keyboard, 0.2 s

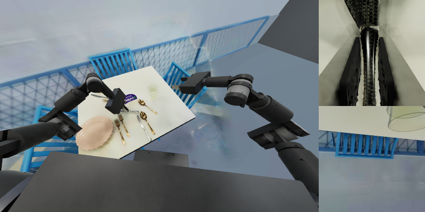R 119 378 435, -62 53 58, -68 0 -73, 86. L -254 583 361, 26 97 -2, 6 1 100, 9. Base. Head 6 54. Camera 609, 0 82 57, 100 0 0

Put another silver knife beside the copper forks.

L> r38 w6 i1 x9 H 0.0 0.2
